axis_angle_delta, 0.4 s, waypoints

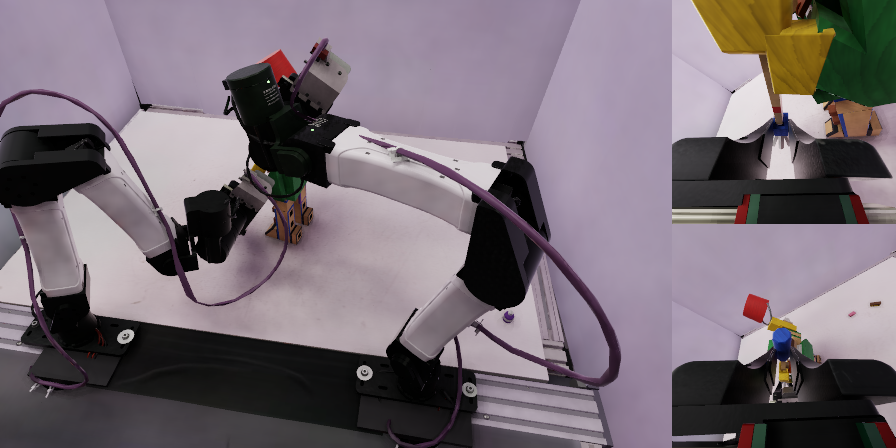R 282 -53 340, 99 -4 -13, -10 -85 -52, 22. L 303 82 112, 100 -4 -6, -7 -83 -55, 22. Camera -346 -219 727, 70 11 -71, 15 -99 0

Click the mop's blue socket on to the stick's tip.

right position: 0.0 0.0 0.0; rotation: 0.75 -0.52 0.40 0.4; gripper: 1.2
left position: -0.1 -0.3 1.1; rotation: -0.82 -0.28 -0.49 1.5; gripper: 0.8
